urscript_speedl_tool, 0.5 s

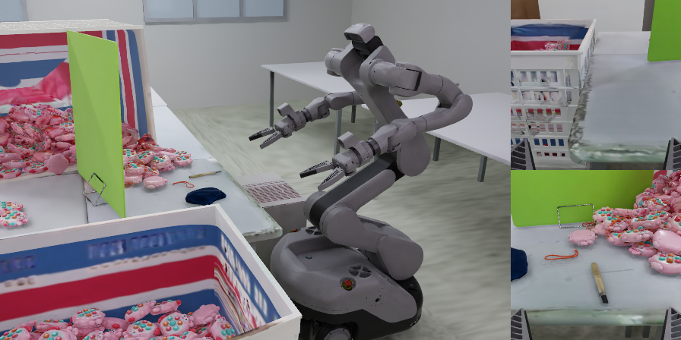R 5 634 2094, -86 38 -34, -37 1 93, 119. L 193 626 1605, -86 36 -36, -38 0 92, 119. Base. Camera 760, 0 34 94, 100 0 0

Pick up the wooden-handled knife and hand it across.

speedl(in_tool([0.000, 0.000, 0.000, 0.00, 0.00, 0.00]), a=5) # right
rq_move(3) # right
speedl(in_tool([0.000, 0.000, 0.000, 0.00, 0.00, 0.00]), a=5) # left
rq_move(2) # left
set_base([0.051, -0.006, -0.003])
